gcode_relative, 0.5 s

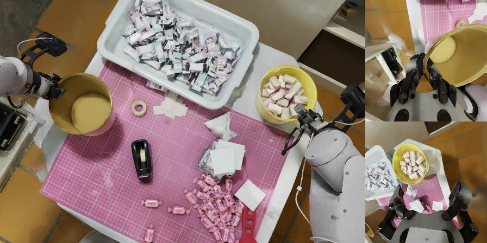R 597 -179 187, 52 7 -85, -27 -93 -24, 120. L 388 432 145, 24 -16 -96, -6 -99 15, 4. Camera 288 20 1014, 20 10 -98, 46 -89 0

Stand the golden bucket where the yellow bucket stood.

T1 G91 G1 X0.0 Y0.0 Z0.0 A0.0 B0.0 C0.0 S120.6
T2 G91 G1 X-70.8 Y-12.8 Z-1.7 A0.5 B0.2 C0.6 S0.0
